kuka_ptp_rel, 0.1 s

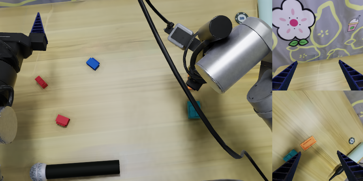R joints -34 -30 19 -110 -26 103 -104, 426 -202 129, 36 2 -93, 72 -64 27, 91. L joints -10 9 6 -114 18 43 98, 539 223 225, 95 -14 -28, -15 -99 1, 103. Camera 153 -8 892, 27 -3 -96, -11 -99 0

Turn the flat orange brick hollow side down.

R: PTP_REL {A1 -1.73, A2 0.01, A3 1.27, A4 3.02, A5 -1.06, A6 0.14, A7 -2.76}
R: GRIP(85.9)
